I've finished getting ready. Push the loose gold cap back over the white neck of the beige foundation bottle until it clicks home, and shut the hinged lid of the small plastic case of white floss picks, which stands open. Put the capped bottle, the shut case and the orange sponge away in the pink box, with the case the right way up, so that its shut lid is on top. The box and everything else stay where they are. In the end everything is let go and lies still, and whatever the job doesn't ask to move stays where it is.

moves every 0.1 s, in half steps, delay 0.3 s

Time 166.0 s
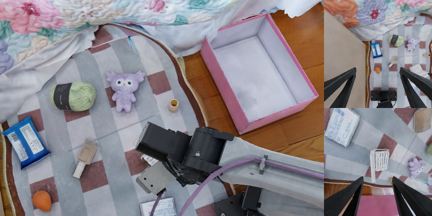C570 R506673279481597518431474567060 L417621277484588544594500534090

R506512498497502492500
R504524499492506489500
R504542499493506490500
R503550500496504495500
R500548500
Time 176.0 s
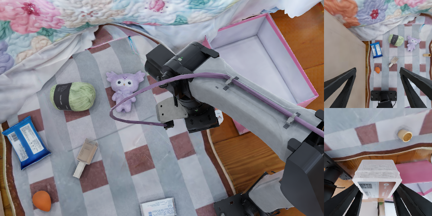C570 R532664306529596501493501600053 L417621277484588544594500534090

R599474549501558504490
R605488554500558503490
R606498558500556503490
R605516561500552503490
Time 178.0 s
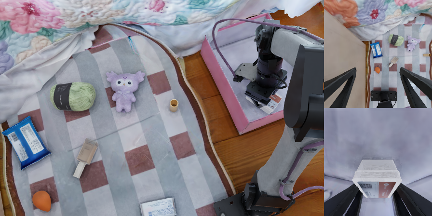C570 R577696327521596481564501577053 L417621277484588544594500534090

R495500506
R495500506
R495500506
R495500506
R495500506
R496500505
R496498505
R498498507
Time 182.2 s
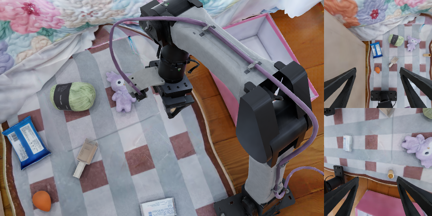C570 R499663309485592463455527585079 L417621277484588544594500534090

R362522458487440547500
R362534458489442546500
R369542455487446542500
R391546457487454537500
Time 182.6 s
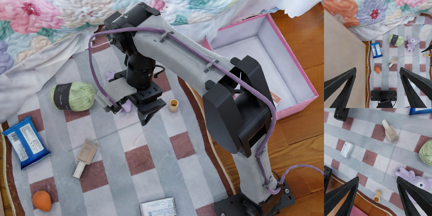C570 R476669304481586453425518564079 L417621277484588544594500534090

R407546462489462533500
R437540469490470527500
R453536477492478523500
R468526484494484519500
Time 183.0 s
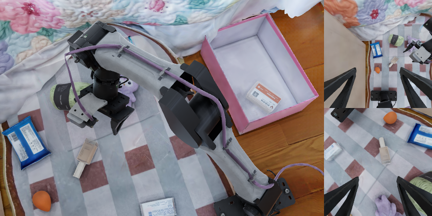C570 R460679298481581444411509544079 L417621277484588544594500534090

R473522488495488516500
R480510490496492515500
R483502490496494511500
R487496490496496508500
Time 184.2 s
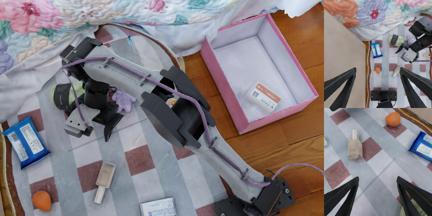C570 R455686297479579442407502536079 L417621277484588544594500534090

R492496489495498504500
R492496489495498504500
R507494470494494505494
R521490452492490506494
R542484429490486507500
R543458421494482515500
R531450425496484521500
R520458430497484522500
R503488443497490520500
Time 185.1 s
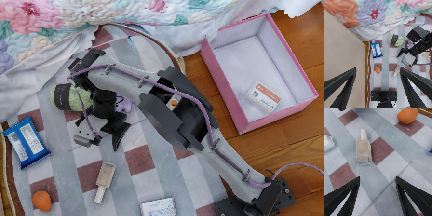C570 R464690287487576436406511532074 L417621277484588544594500534090

R491510452498494517500
R479520458499496516500
R474518462501498514500
R472512466500500513500
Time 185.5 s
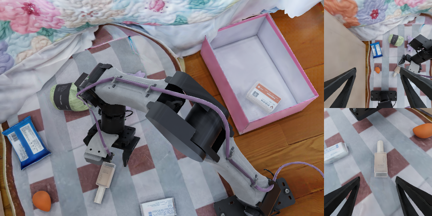C570 R469690278488574434404507525074 L417621277484588544594500534090

R475510466498502511500
R479504471497504510500
R481500474496504508500
R487498482499502506500
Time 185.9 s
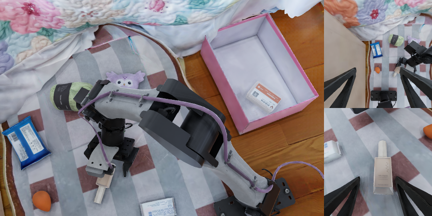C570 R467696273488575435403504523074 L417621277484588544594500534090

R490496487
R494496489
R497496490
R498496491
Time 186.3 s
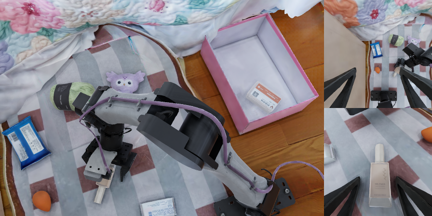C570 R465696271484573434403502525074 L417621277484588544594500534090

R500496493
R500496493
R500496493
R500496493
R500496493
R500496493
R501496494
R502496496
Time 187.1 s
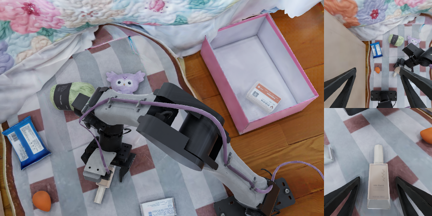C570 R465697270484573434403501525074 L417621277484588544594500534090

R503496500
R503496500
R503496500
R503496500
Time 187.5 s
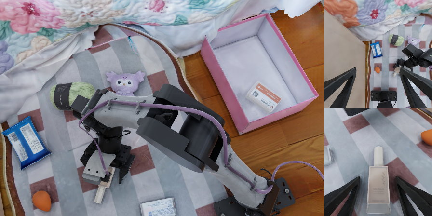C570 R465697269484574434403501525074 L417621277484588544594500534090

R503496500
R503496500
R503496500
R503496500
R503496500
R503496500500500500460
R501496502500500500460
R500496500497500500460
R500496500497500500480
R500496500498500501485
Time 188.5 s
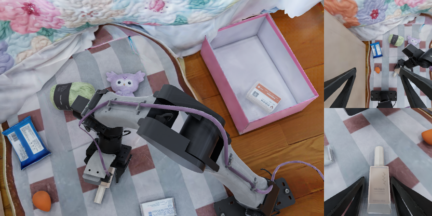C570 R465697269484574435403501525034 L417621277484588544594500534090

R498496501498500501485
R498496501498500501485
R498496501
R498496501
R498496501
R498496501
R498496501
R500496500
R502472503502502499490
R506448508503504498490
R519422528516508491490
R531404545529512486490
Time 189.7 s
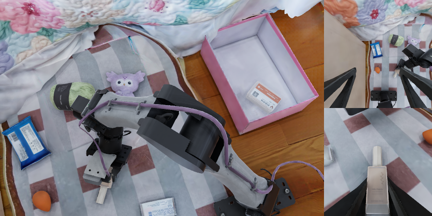C570 R466697269485574435403502524031 L417621277484588544594500534090

R544408562542516479490
R555422574549520471490
R563442578551522465490
R565454577554522462490
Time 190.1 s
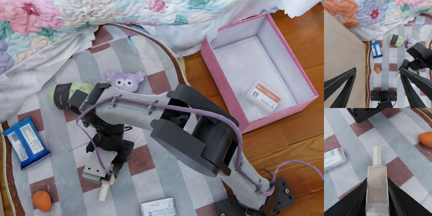C570 R469685273487582444404504527031 L417621277484588544594500534090

R565460577556522461490
R562458576557524463490
R559456576559524466490
R559456576561522467490
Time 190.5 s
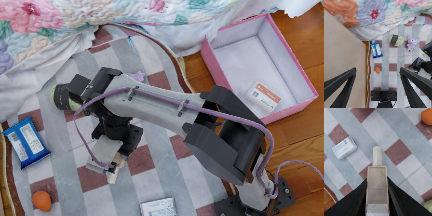C570 R479676284500595470409513539031 L417621277484588544594500534090

R557456577562522466490
R555456577562522466490
R555454577563520468490
R559454579563520468490
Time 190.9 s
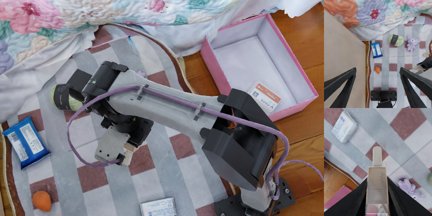C570 R488671293514599493415516550031 L417621277484588544594500534090

R562450583565520467490
R564448587566520468490
R568448591566518468490
R572450596566518468490
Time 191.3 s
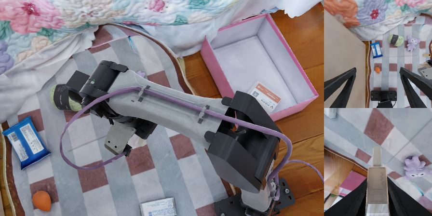C570 R496667302532593516423516562031 L417621277484588544594500534090

R574462592557516470490
R574476587551514472490
R557498567540510477490
R535512551531504485490
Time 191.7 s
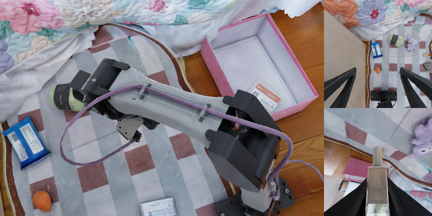C570 R505662314547581537430508571031 L417621277484588544594500534090

R511520539525500494490
R500526530520498497490
R496518525516498498490
R495510524514500499490
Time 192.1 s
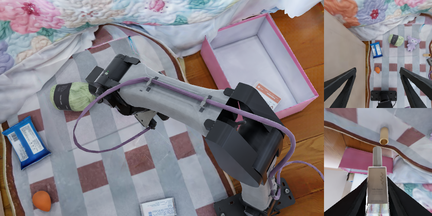C570 R513664319556571543434507575031 L417621277484588544594500534090

R497504522513500498490
R498504521510500497490
R500504520509498496490
R499504518509498496490
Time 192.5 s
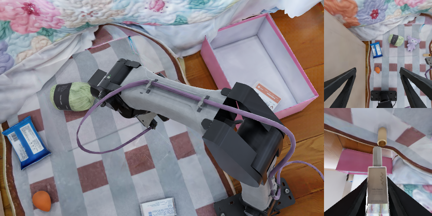C570 R513666320555570545434504575031 L417621277484588544594500534090

R499504518509498496490
R499504518509500496490
R499504518509498496490
R499504518509498496490
R499504518509498496490
R499504518509498496490
R499504518509498496490
R500504517508500494490
R501506512505500496490
R502504506
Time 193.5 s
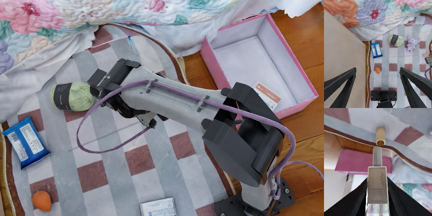C570 R512665321555570546434502575031 L417621277484588544594500534090

R501500504
hold
hold
hold
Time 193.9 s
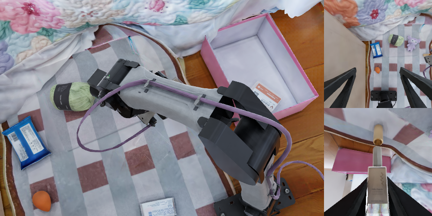C570 R512666322556568548434502575031 L417621277484588544594500534090

hold
R502508503
R502518503
R501522504
R498524504
R497522502
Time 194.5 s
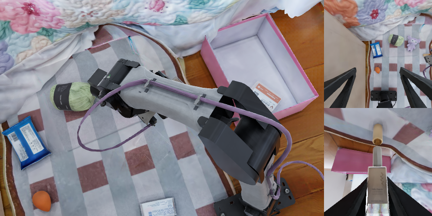C570 R513667323556568548434502575031 L417621277484588544594500534090

R497522502
R498526501
R496528501
R497536500
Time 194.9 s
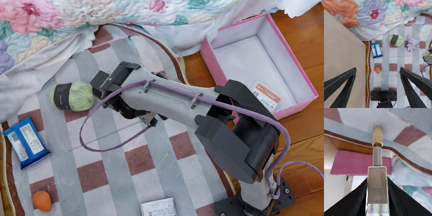C570 R513670323556568548434501575031 L417621277484588544594500534090

R496542501
R496544501
R496544501
R494538499
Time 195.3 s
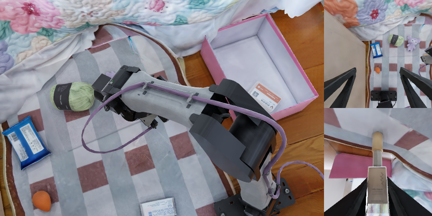C570 R513674323556567548434502575031 L417621277484588544594500534090

R494532499
R492540489491502504490
R490552480483504508490
R489570466474508512490
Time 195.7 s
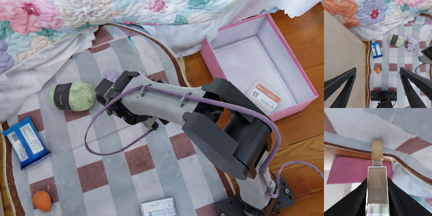C570 R514678323556567549434501575031 L417621277484588544594500534090

R487586452465510516490
R484598442460512520490
R481612432454514522490
R483610433454514522490
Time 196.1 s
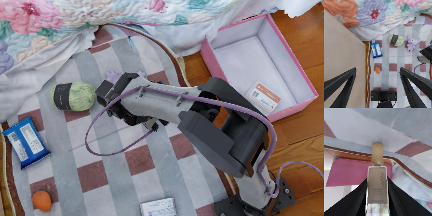C570 R514680323557567548434502575031 L417621277484588544594500534090

R483604433454514519490
R484602435454514519490
R484602435454514519490
R484602435454514519490
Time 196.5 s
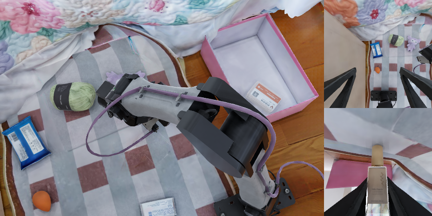C570 R514681323557567548434502575031 L417621277484588544594500534090

R482602436454514519490
R482602436454514519490
R484602435454514519490
R484602435456514521490
R484602435456514521490
R484602435456514521490
R484602435456514521490
R484602435456514521490
R484602435456514521490
R484602435456514521490
R500500500500500500490
hold
R499504498
R499506496
R499492496
R499476496
R499456496
R498438497495500504490
R496418498496500505490
R499404496498500507490
R501424492
R504450489
R506474488494500499490
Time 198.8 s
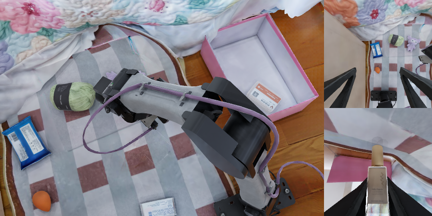C570 R513674324556567548434501575031 L417621277484588544594500534090

R503482490493500500490
R500482493
R498482494
R496484495
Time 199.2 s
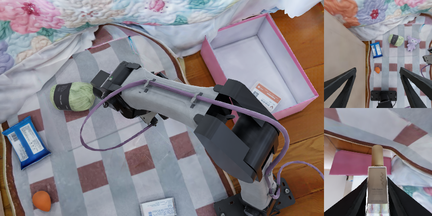C570 R514669323557567548434502575031 L417621277484588544594500534090

R496484495
R495484494
R495484494
R495484494
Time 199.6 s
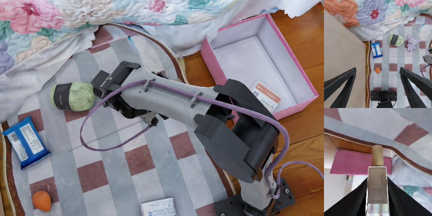C570 R514669323557567548434502575031 L417621277484588544594500534090

R495486494
R495486494
R498488494
R498490494
R498490494
R498490494
R498490494
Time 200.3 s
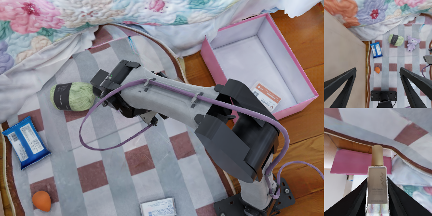C570 R513669323557567547434502575031 L417621277484588544594500534090

R498490494
R496490495
R498490497
R499492498
R499494498
R499496498
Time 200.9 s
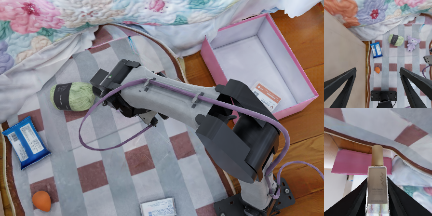C570 R513668323556568546434503575031 L417621277484588544594500534090

R500496500
R498496501
R498496501
R498496501
R497496500
R497496500
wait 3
R504476502502506509490
R507456502503512518490
R518436511505522531490
R529428516504530539490
R542436519502536546490
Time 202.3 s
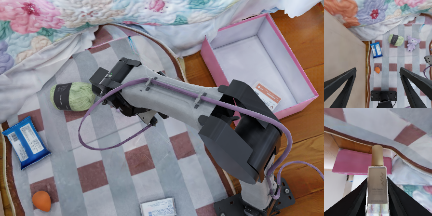C570 R513665323555570545435501576031 L417621277484588544594500534090

R546450521501536549490
R544468522500536550490
R539480526501536554490
R531488532502536556490
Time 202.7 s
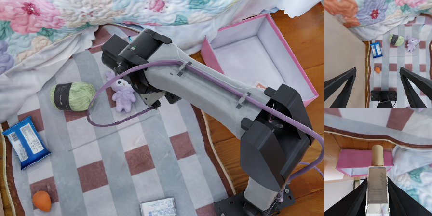C570 R520652327545580540451485586031 L417621277484588544594500534090

R526492538507536560490
R521500542508534561490
R518504544509534563490
R519512546509534563490
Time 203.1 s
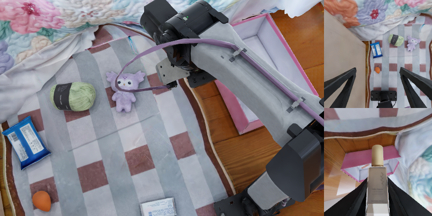C570 R532647330530590531479475595031 L417621277484588544594500534090

R516516548509534563490
R514518552511534564490
R513518555513534565490
R513520558515536566490
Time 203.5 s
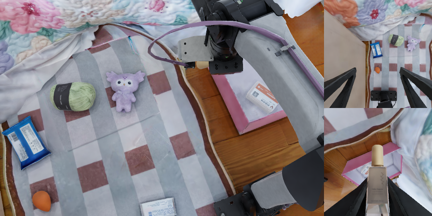C570 R540647333514595527503472596031 L417621277484588544594500534090

R513520560516536565490
R512524563517534567490
R513526565519534566490
R515532566520534567490
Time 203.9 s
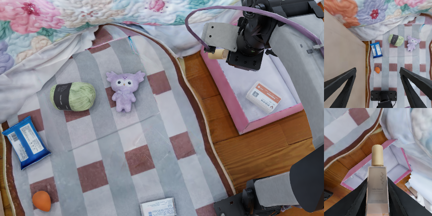C570 R549650337495596527531475592031 L417621277484588544594500534090

R513536568522536566490
R509552568522536566490
R505566566522534566490
R497592562521528559490
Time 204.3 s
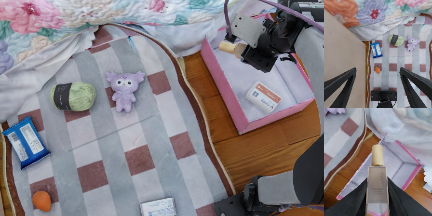C570 R556656341476591533557485581031 L417621277484588544594500534090

R494610559521524549490
R488616554522514536490
R489610553525506524490
R491586554526502515490
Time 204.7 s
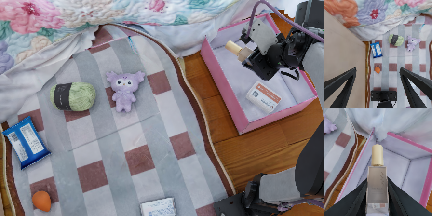C570 R559675343461583540574502567031 L417621277484588544594500534090

R493568550526500511490
R493548545524500509490
R493540538522498509490
R491532529519498508490
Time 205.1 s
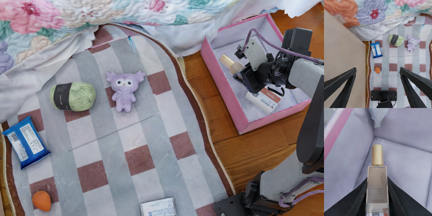C570 R558691345459581543576504565031 L417621277484588544594500534090

R490528523517498510490
R489518518514498509490
R489510518513498510490
R489506516512498509490
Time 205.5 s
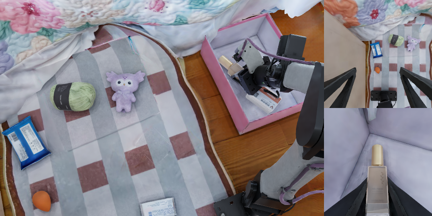C570 R558696347459579545576502565031 L417621277484588544594500534090

R488506514510498510490
R488508511508498511490
R488508511508498511490
R488508511508498511490
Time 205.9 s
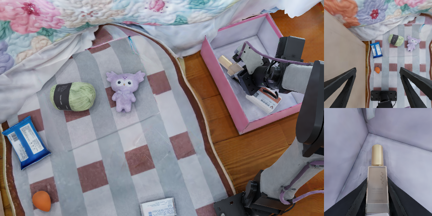C570 R558696348459578547576500565031 L417621277484588544594500534090

R488508511508498511490
R488508511508498511490
R488508511508498511490
R488508511509498508490
R490508510509498508490
R492506509509500508490
R493502510508498507490
R493502510508498507490
R493502510508498507490
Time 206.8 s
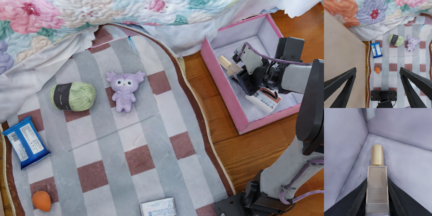C570 R558697348458578547575501566031 L417621277484588544594500534090

R493502510508498507490
R493502510508498507490
R493502510508500507490
R496502511506500505490
R496502511506500505490
R494502509508498504490
R496502511508498504490
